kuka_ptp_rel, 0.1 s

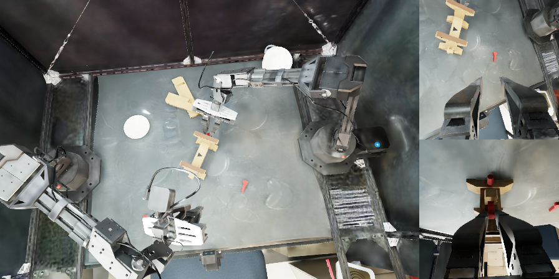R joints -26 20 10 -144 -62 -107, 81 -37 76, -45 26 -86, -45 -89 -3, 8. L joints -40 19 -19 42 90 -121, -183 26 263, 49 -46 -74, -24 -89 39, 25. Camera -222 -22 923, 31 -2 -95, -10 -99 -2

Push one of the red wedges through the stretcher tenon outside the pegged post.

R: PTP_REL {A1 0.01, A2 0.30, A3 -0.10, A4 0.07, A5 0.17, A6 -0.13}
R: GRIP(0.0)
L: GRIP(25.8)
